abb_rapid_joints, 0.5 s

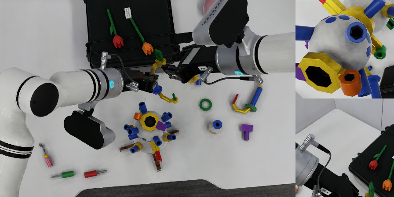R joints 43 103 -87 -88 60 87 -14, 417 -35 301, 26 58 -77, 79 -59 -18, 28. L joints -40 -118 89 80 -44 -75 -176, 420 10 207, 30 -56 -77, 51 78 -37, 14. Camera 160 27 977, 27 -1 -96, -5 -100 0
T_ROB_R: MoveAbsJ [43.1,103.1,-86.9,-88.3,60.2,86.6,-13.8], vmax, fine, tool0;
T_ROB_R: g_MoveTo 28.2;
T_ROB_L: MoveAbsJ [-39.5,-118.5,89.0,79.9,-44.2,-74.7,-176.2], vmax, fine, tool0;
T_ROB_L: g_MoveTo 13.8;

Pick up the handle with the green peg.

T_ROB_R: MoveAbsJ [45.2,106.9,-89.3,-81.8,56.9,81.4,-16.0], vmax, fine, tool0;
T_ROB_R: g_MoveTo 28.7;
T_ROB_L: g_MoveTo 0.0;
